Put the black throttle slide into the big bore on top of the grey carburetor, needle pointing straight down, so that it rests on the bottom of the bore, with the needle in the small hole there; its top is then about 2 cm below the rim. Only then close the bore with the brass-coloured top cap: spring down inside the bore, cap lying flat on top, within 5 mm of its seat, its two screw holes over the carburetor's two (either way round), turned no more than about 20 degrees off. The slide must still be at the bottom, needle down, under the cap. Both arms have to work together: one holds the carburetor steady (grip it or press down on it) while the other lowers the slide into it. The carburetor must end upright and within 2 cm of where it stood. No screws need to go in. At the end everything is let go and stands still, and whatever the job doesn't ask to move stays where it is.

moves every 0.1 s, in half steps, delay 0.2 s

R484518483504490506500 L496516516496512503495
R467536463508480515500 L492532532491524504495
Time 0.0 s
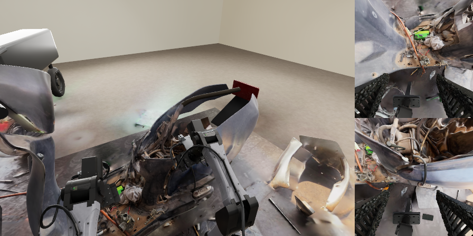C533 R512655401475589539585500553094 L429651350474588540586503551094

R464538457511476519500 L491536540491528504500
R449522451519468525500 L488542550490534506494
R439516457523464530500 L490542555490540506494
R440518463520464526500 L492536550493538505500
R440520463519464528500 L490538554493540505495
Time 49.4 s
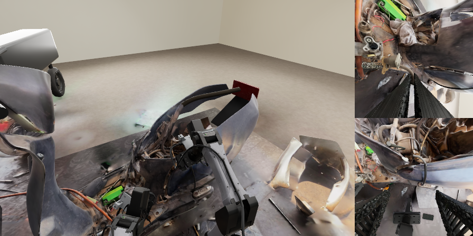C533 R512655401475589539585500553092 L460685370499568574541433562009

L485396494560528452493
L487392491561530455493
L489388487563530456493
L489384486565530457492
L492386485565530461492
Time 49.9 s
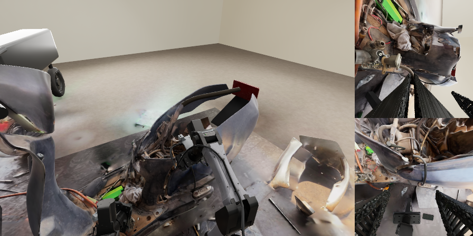C533 R512655401475589539585500553092 L445680367518546587514411544009

L511394488556530475492
L517410489553528480492
L515430488547526484492
L514446487540522487492
L514450491534518495492
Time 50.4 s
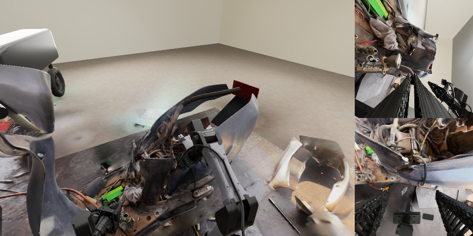C533 R512655401475589539585500553092 L440676365529523593495404526009

L522448493533518501492
L519454494529516504492
L513462493527512505492
L513464493525512504492
L513464493524510506492
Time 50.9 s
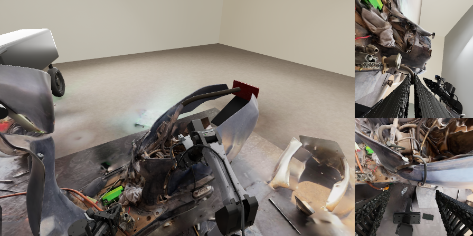C533 R512655401475589539585500553092 L440677364534515593489403520009

L513464493524510506492
L513460493523510507492
L513458493520510508492
L514454494520510508492
L516454495518508509492
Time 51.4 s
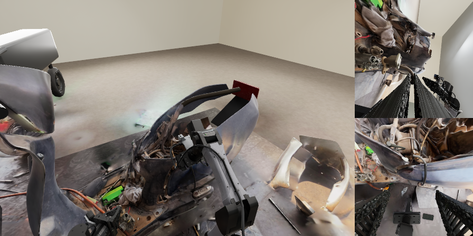C533 R512655401475589539585500553092 L440679364534512593488402517009

L514458494518508509492
L514460494516508508492
L514460494516508508492
L514460494516508508492
L514460494516508508492
L514462494516508508492
L514460494516508508492
L514462494516508508492
L514462494516508508492
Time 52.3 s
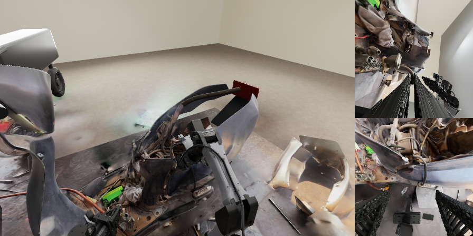C533 R512655401475589539585500553092 L440678364535510593488402515009

L514462494516508508492
L514462494514508507492
L514462494514508507492
L514462494514508507492
L514462494514508507492
L514462494514508507492
L514462494514508507492
L513464496514508507492
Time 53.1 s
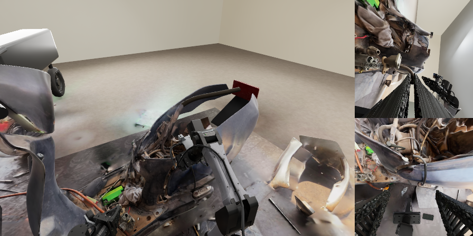C533 R512655401475589539585500553092 L440678364535510593488402515009

L511468497512506506492
L508476497510504507492
L505482498506502505492
L503484499506500505492
L503484499504500505492
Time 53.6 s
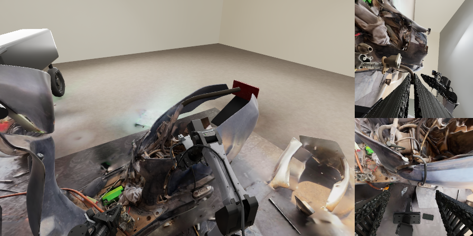C533 R512655401475589539585500553092 L441675363537507592490401512009

L503486499504500505492
L502486501504500505492
L502488501
L502490501
L502490501
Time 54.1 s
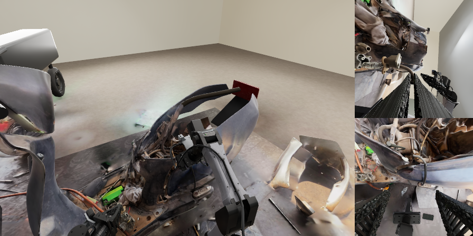C533 R512655401475589539585500553092 L441674363537506593491401511009

L502490501
L502490501
L502490501
L502490501
L500490500
L497492501
L497494501
L499496502
L499496502
L504500502506500501492
L506504501513498502492
L507508499513498502492
